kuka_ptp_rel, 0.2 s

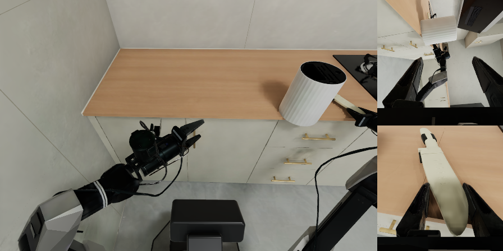R joints -48 139 -140 22 52 -17, 488 -659 221, 97 14 -21, 14 -99 -3, 49. L joints -46 93 -72 -21 -6 -83, 291 -5 330, 61 -79 0, -11 -8 99, 74. Camera -64 20 753, 66 1 -75, 0 -100 -1

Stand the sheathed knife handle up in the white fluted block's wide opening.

R: PTP_REL {A1 -0.51, A2 2.33, A3 -8.29, A4 7.13, A5 0.70, A6 -0.42}
R: GRIP(6.1)
L: GRIP(74.8)
